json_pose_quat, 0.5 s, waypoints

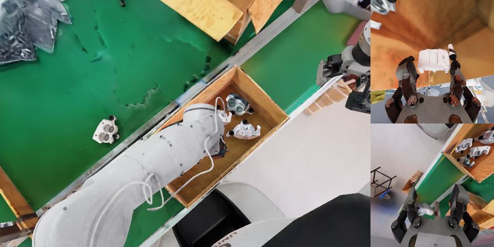R 212 -454 292, -11 13 -99, 75 66 0, 89. L 327 -36 117, 7 29 -95, -81 58 11, 80. Camera 229 -9 958, 18 -13 -98, -60 -80 0
{"right": {"position": [0.212, -0.454, 0.292], "rotation": [0.077, -0.413, -0.907, -0.036], "gripper": 0.089}, "left": {"position": [0.327, -0.036, 0.117], "rotation": [0.100, -0.444, 0.883, 0.115], "gripper": 0.080}}

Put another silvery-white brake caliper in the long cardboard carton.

{"right": {"gripper": 0.088}, "left": {"position": [0.324, -0.034, 0.068], "rotation": [0.094, -0.447, 0.882, 0.117], "gripper": 0.039}}
